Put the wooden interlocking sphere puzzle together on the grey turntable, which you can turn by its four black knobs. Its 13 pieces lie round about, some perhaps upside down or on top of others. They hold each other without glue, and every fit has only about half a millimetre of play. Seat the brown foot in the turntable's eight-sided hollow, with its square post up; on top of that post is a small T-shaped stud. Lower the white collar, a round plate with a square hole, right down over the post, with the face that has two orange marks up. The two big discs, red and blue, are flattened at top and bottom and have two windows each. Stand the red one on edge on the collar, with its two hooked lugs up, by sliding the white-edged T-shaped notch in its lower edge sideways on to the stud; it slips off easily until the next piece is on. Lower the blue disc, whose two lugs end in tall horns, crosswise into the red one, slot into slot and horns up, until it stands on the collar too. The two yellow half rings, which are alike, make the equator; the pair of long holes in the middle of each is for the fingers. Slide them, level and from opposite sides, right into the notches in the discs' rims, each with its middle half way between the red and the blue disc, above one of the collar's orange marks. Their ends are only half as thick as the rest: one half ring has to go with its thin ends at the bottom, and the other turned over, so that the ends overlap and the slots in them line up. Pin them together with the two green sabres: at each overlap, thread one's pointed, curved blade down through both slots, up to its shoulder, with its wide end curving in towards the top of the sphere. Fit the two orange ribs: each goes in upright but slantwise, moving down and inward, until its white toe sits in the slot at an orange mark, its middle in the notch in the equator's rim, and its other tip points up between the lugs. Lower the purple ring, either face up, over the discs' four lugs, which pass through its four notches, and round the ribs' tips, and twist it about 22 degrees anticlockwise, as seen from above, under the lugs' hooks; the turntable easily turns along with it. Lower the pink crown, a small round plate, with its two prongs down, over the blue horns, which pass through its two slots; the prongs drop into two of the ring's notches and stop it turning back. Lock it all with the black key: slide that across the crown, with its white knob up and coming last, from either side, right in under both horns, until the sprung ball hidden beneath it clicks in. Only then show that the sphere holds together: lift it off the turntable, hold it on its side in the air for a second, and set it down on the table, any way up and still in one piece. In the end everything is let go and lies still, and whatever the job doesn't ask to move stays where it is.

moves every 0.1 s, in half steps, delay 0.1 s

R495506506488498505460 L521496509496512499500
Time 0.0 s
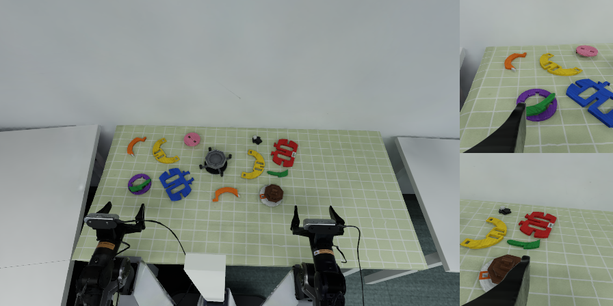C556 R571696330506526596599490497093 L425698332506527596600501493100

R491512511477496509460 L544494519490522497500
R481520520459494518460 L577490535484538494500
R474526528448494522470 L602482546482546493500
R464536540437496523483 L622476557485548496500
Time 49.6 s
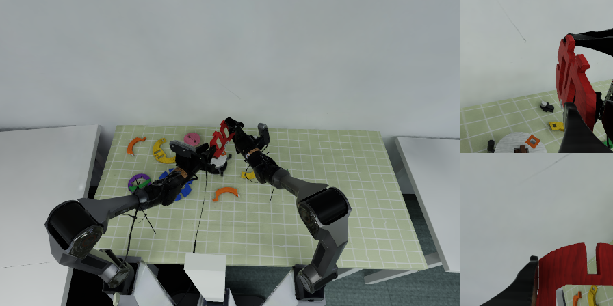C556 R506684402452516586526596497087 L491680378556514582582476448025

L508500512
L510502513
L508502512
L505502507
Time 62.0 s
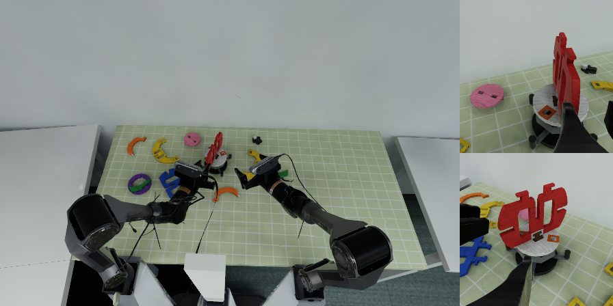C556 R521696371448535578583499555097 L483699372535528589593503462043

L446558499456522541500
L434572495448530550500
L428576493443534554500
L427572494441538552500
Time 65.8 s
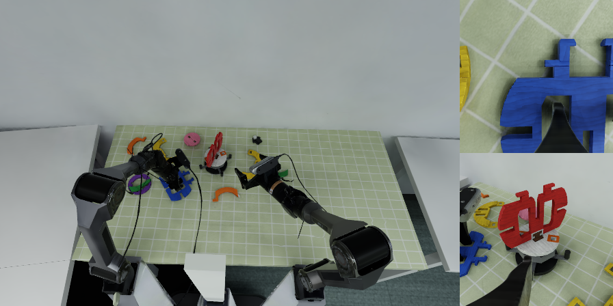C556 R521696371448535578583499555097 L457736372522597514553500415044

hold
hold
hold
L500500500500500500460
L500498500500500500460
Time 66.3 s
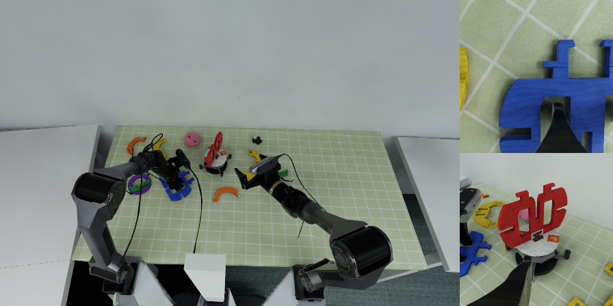C556 R521696371448535578583499555097 L457736372522596514553500415028

L500498500500500500472
L500500500500500500474
L500500500500500500474
L500498500500500500474
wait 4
R500500500500500500460 L500486500
R500500500500500500460 L500472500
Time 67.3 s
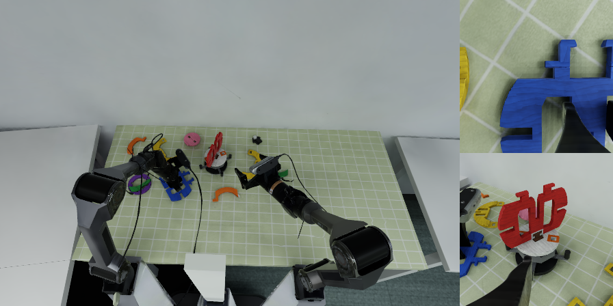C556 R521696371448535578583499555083 L457736372522596514553500415027

R500500500500500500460 L506438502508500496490
R500500500500500500460 L513406506516500493490
R488488495500500510473 L527370512529500487490
R478476492499500520490 L537350515535500482490
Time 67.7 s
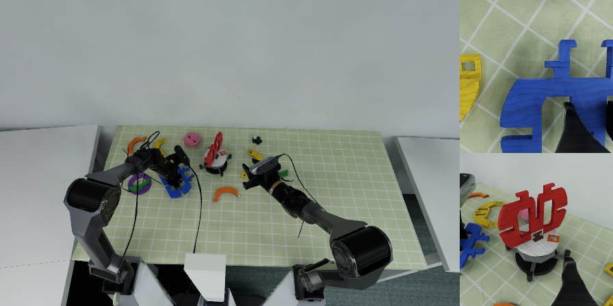C556 R521696371448535578583500555024 L458723372526594522553505415027

R459456487496498536500 L544340516538500479490
R443438481496496549500 L551338517539500478490
R428418477496492559500 L557338516539502475490
R420400475497490563500 L560338516537502474490
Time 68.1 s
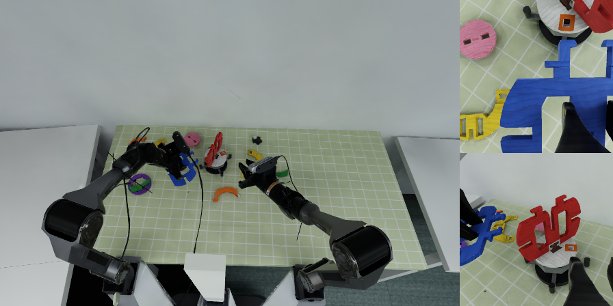C556 R514690368441527576581521555024 L466698374536584541552518417027

R415392474496488564500 L560338516534502471490
R415392474495488566500 L561336514533502470490
R424398476492488563500 L559344513530504470490
R431406477490488559500 L556350510527504470490
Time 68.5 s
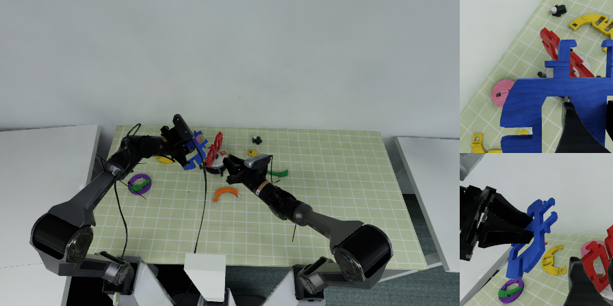C556 R500675364431508572565550557024 L476673377548568555554526420027

R443426481490488549500 L548372508522504474490
R453442485490488541500 L540388508519502477490
R465458489493492530500 L530414504512500482490
R474466491494494523500 L520432504510500485490
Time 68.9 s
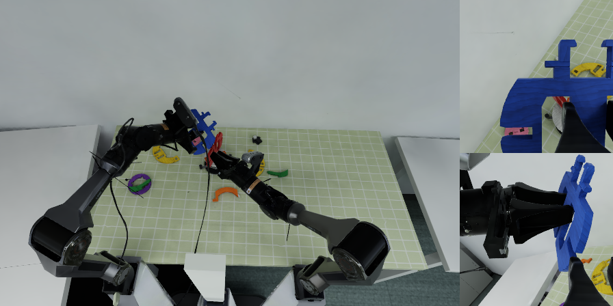C556 R492666361427495568548567556024 L483656379557555561555529422027

R483478496497496513500 L512458505505500491490
R490484497499498507500 L506476502502500494490
R494488498 L503486503
R494488498 L503490503
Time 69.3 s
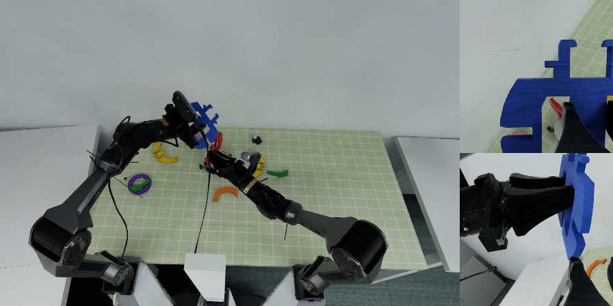C556 R491664361426493567544571555024 L485651379559552562556529422027

R494488498 L503490503
R494488498 L503490503
R494490498 L503492503
R497494497 L502496501
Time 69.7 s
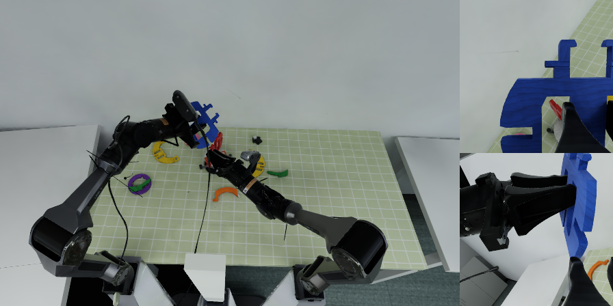C556 R490663361426492567543571555024 L485650379559552562556529422027

hold
hold
hold
R484494513
R471490525504500501500
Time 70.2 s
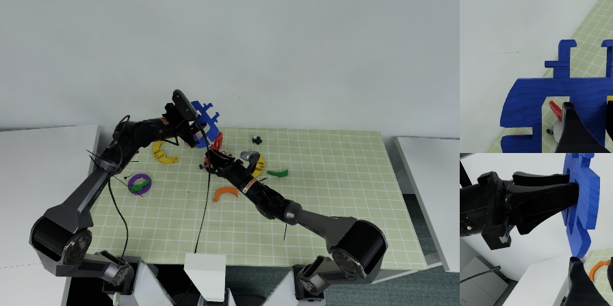C556 R489662361426492567543571556024 L485650379559552562556528422027

R464494530
R469500529
R474500525
R475500524
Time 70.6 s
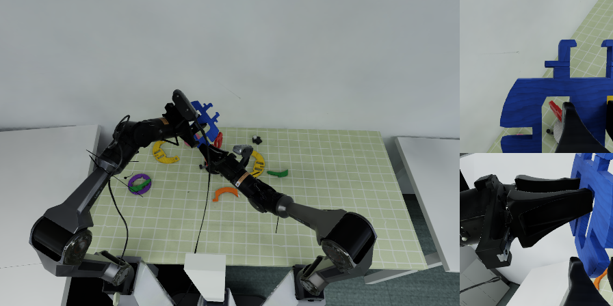C556 R483660367426489567542570558024 L485650379559552562556528422027

R484506516
R492510506
R497510503
R499508502
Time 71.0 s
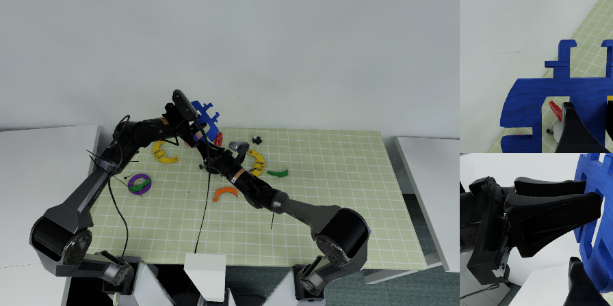C556 R482660368426489567542570558024 L485650379559552562556528422027

R499510502
R499510502
R499508502
R499504502
hold
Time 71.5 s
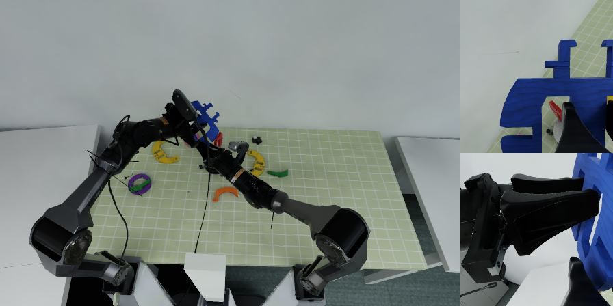C556 R482661368426491567542570557024 L485650379559552562556528422027

hold
hold
R500500500500500500476
R500500500500500500476
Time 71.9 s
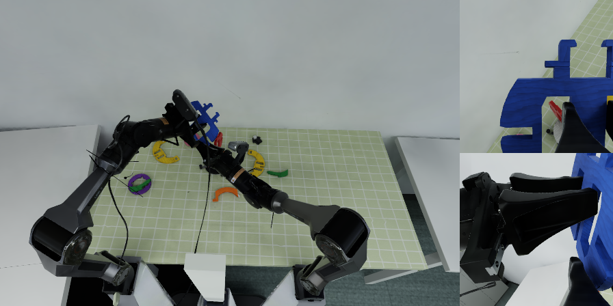C556 R482661368426491567543570557010 L485650379559552562556528422027

R500500500500500500490
R500500500500500500493
R500500500500500500493
R500500500500500500493
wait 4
L499500502500500500514
L500500500500500500512
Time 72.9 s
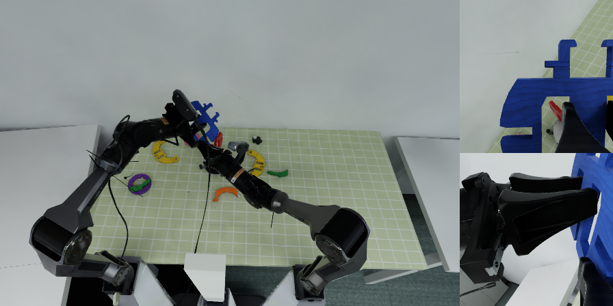C556 R482661368426491567543571557008 L485650379559552562556528422029

L500500500500500500509
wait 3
L494496495
L489492491
L478484479
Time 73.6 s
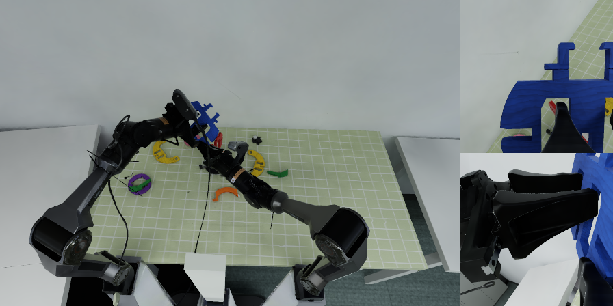C556 R482662368426491567543571556008 L485650378560552561556528422039

L469474469
L464476462501498498500
L464486459501496498500
R508506506509496492493 L467522455498488490500
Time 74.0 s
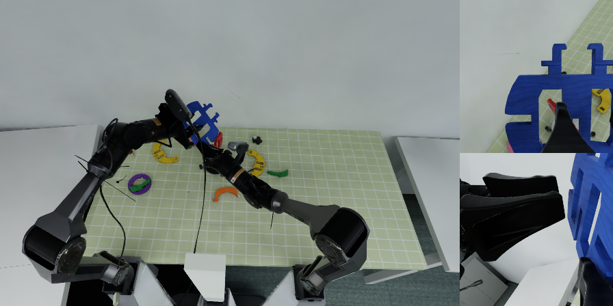C556 R482662368426491567543571556008 L481645373560550562557528423039

R514516514518494481493 L473554451497482482500
R525532529528488466493 L483590455497474469500
R533546538534484456493 L495610459499470460500
R543560549539478447493 L504622467500468459500
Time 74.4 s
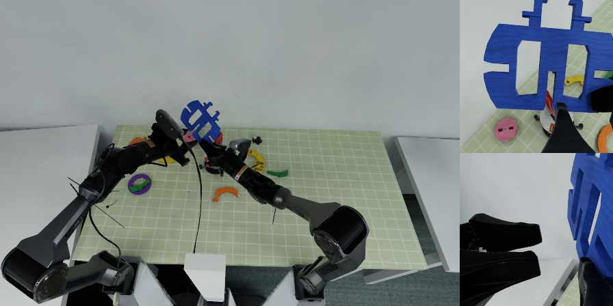C556 R486666373422494563550555567008 L478659365559545567568518429039

R546564554540472442493 L509624474501468462500
R549576556537466440493 L511616481501472470500
R552586553534464437493 L510610485504476477500
R551596548529462441493 L507598488503480487500
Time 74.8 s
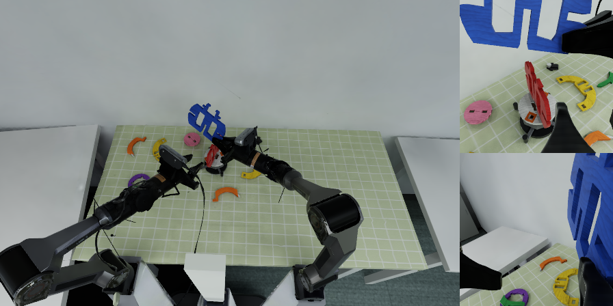C556 R495679384413512547548516586008 L481682359555535576581502441039

R550600544523464444493 L506586489502486494500
R537582528511474462493 L502562491503492500500
R525562513504486480493 L499546492503494500500
R515538504498494493493 L497526495
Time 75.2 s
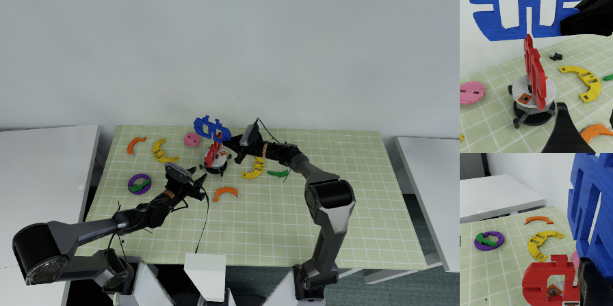C556 R501691389411526536538500593008 L483692358552534579583502444039

R510524503 L495514496
R507512504 L496508499
R507508504 L496508499
R505504504 L494508498
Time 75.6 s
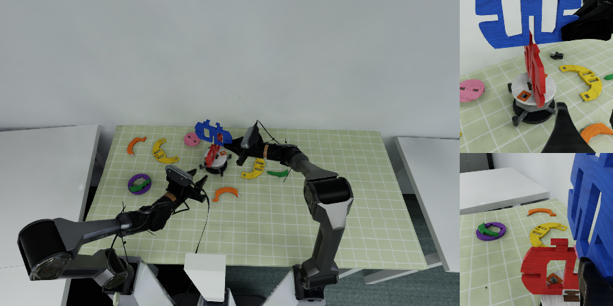C556 R501693389410527535536500593008 L483693358551533579584501445039

R505504504 L494508498
R506504502 L496506499
R506506502
R506504502
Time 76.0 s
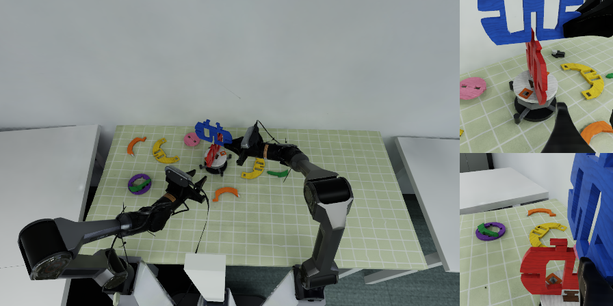C556 R501693389410527535536500593008 L482693358551533580584502446039

R504504501
hold
hold
hold
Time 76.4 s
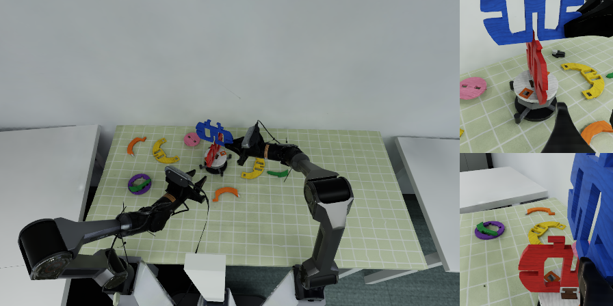C556 R502694389410527535536500593008 L482693357551533579584502445039

hold
R500506500
R499512502
R497512500
R498512499
R498514499
R498512499
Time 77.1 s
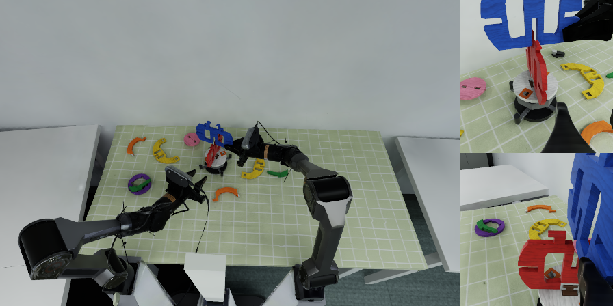C556 R502696389410528534536500593008 L482693357551533579584502445039

R497514500
R499514502
R499516502
R497512500
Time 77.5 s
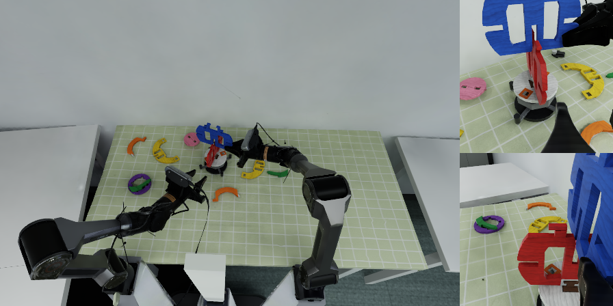C556 R502699389410528534536500593008 L482693357551533579584502445039

R498512499
R498512499
R498516499
R497516500
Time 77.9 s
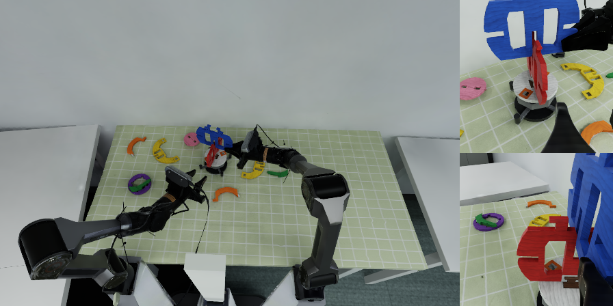C556 R502701389410528534536500593008 L482693357551533579584502445039

R497516500
R498518499
R498514499
R498512499
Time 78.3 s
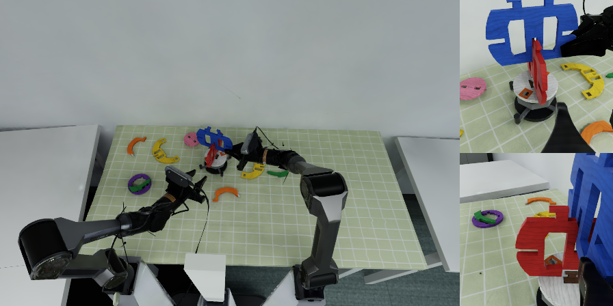C556 R502704389410528534536500593008 L482693357551533579584502445039

R498510499
R498506499
R498504499
hold
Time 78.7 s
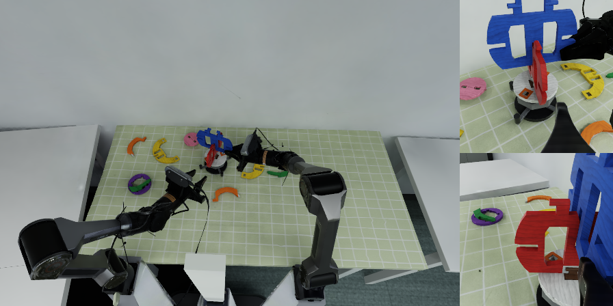C556 R502705389410528534536500593008 L482693357551533579584502445039

hold
hold
R498504499
R498506499
R497510500
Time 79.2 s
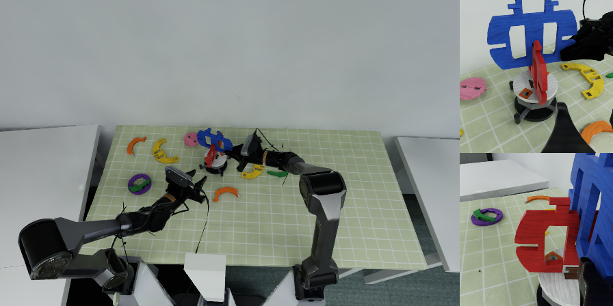C556 R502706389410527535536500593008 L482693357551533579584502445039

R497510500
R500510500
R500512500
R500514500
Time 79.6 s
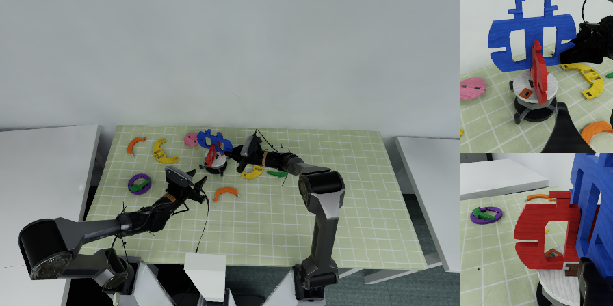C556 R502707389410527535536500593008 L482693357551533579584502445039

R500514500
R500516500
R500516500
R500514500
